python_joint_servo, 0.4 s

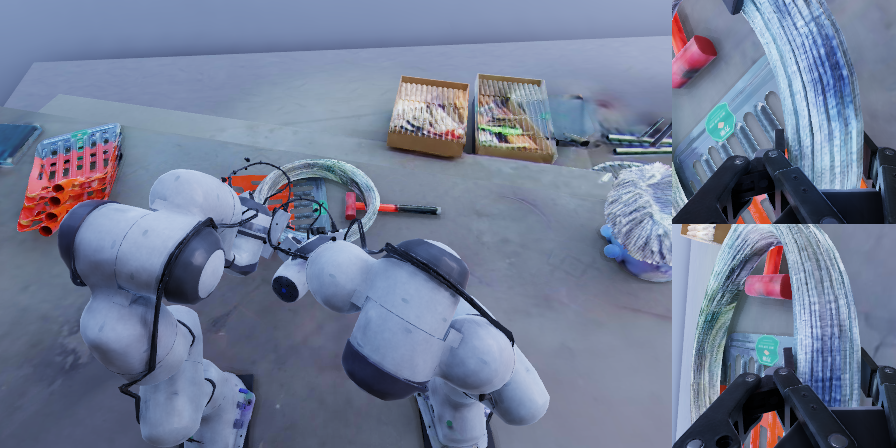R joints -65 -28 116 -141 -66 152 27, 422 3 107, 75 -28 -61, -65 -11 -75, 48. L joints -80 6 60 -149 -90 155 8, 449 131 102, 29 -47 -83, -72 47 -51, 53. Camera -188 -17 1093, 56 -1 -83, -4 -100 -2
right.servo_j([-1.134, -0.495, 2.021, -2.462, -1.154, 2.659, 0.472])
right.gripper.move(0.048)
left.servo_j([-1.400, 0.104, 1.052, -2.604, -1.569, 2.709, 0.143])
left.gripper.move(0.053)

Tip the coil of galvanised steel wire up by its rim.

right.servo_j([-1.127, -0.450, 2.008, -2.466, -1.155, 2.642, 0.441])
right.gripper.move(0.014)
left.servo_j([-1.398, -0.002, 1.097, -2.644, -1.493, 2.755, 0.132])
left.gripper.move(0.010)
